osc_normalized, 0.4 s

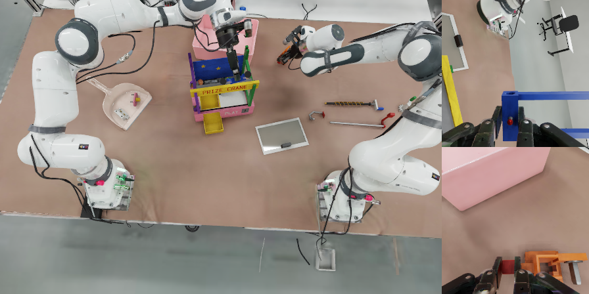R 657 -271 63, 32 42 -85, 79 -61 -1, 16. L 324 -27 346, -82 -30 -49, -54 9 84, 20. Camera -207 10 1090, 32 1 -95, 5 -100 1

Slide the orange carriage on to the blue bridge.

[0.002, -0.002, 0.248, 0.000, 0.000, 0.000, 1.00, 0.000, 0.000, 0.000, 0.000, 0.000, 0.000, 1.00]
